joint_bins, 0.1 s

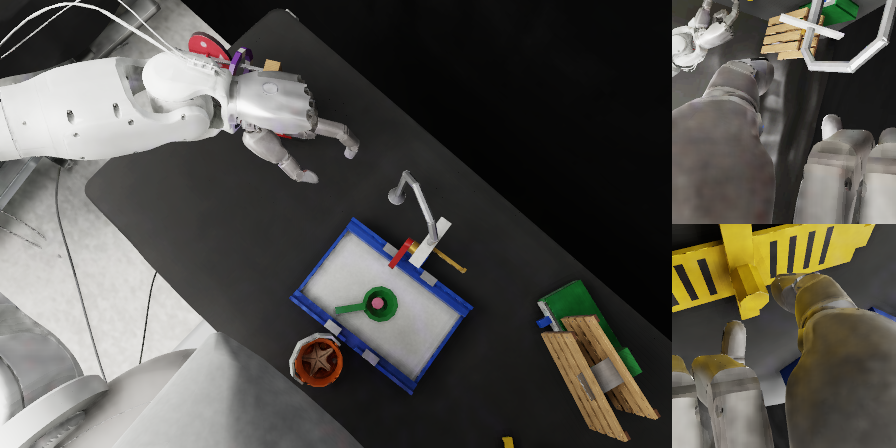R joints 36 -85 13 90 -101 -21 19, 304 -378 46, -2 34 -94, -100 -7 0, 32, tips -44 -78 196, -39 -117 195, -19 -80 96, 0 -82 92, 20 -87 81. L joints 113 -80 -32 106 -83 -8 25, 428 197 312, 6 -67 -74, 92 -26 31, 50, tips -48 71 199, -46 131 200, -17 78 100, 1 80 93, 21 83 84. Camera 261 25 998, 15 14 -98, 68 -73 0

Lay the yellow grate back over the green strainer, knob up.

128 129 128 127 128 128 128 95 128 128 128 128 128 128 128 128 128 128 128 128 128 128 128 128 128 128 128 128 128 128 139 128 128 128 128 128 128 128 128 128 128 128 128 128 128 128
